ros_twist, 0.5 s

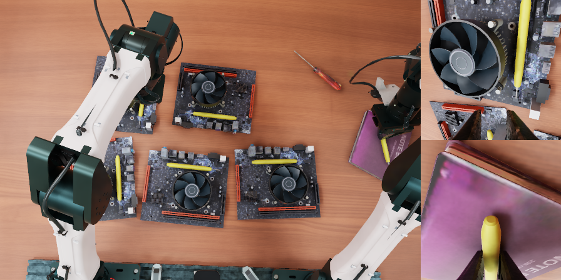R 360 -427 31, -33 -5 -94, 16 -99 0, 10. L 411 181 109, 2 34 -94, -6 -94 -34, 18. Camera 148 1 863, 21 0 -98, 4 -100 1

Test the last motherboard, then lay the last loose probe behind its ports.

right_twist: {linear: {x: 0.003, y: -0.001, z: 0.001}, angular: {x: 0.01, y: -0.01, z: 0.00}}
right_gripper: {position: 0.000}
left_twist: {linear: {x: -0.001, y: 0.001, z: 0.000}, angular: {x: 0.00, y: 0.00, z: 0.00}}
left_gripper: {position: 0.017}
